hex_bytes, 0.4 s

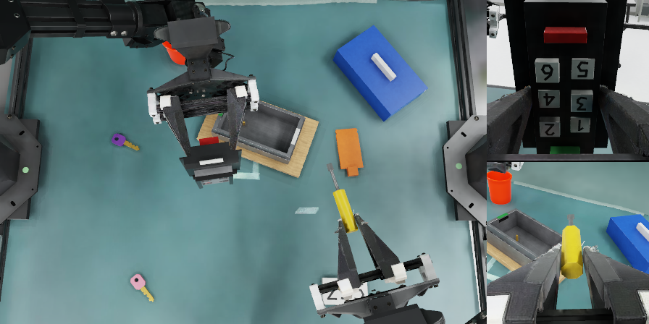R 139 571 37, -25 15 96, 95 -16 27, 15. L -47 566 134, 15 -3 -99, -99 -3 -15, 48. Camera 769, -1 98 21, 100 1 0

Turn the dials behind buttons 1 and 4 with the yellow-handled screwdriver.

7F67EA7977E393D8E9FFF7F45D175183980F7F7F22
